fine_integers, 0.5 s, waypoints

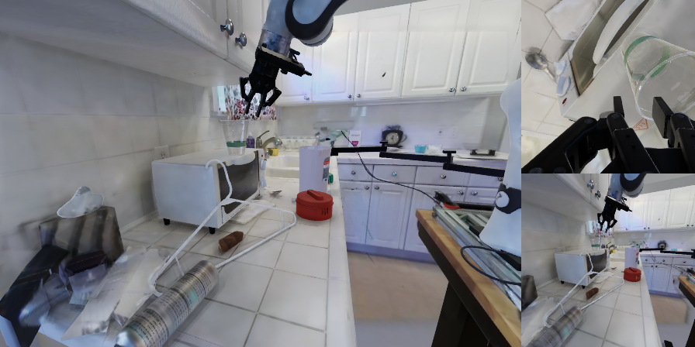R 674 -69 341, 40 -11 -91, 77 58 27, 34. Camera 420 592 309, 32 -92 -24, -95 -32 -2
67360,-6916,34150,12751,24095,1322,3424

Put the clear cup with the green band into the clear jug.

68927,-6864,30770,13017,23841,972,3441
